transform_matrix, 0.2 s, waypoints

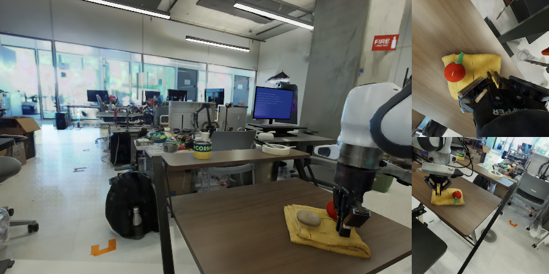R 524 9 43, 0 0 -100, -79 61 0, 15. Camera 252 505 335, 90 -39 -18, -38 -92 6
matrix: -0.614 -0.789 -0.002 0.524 -0.789 0.614 0.002 0.009 -0.001 0.003 -1.000 0.043; gripper: 0.015

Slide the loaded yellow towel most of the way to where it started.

matrix: -0.614 -0.789 -0.005 0.517 -0.789 0.614 0.004 0.047 0.000 0.006 -1.000 0.049; gripper: 0.000
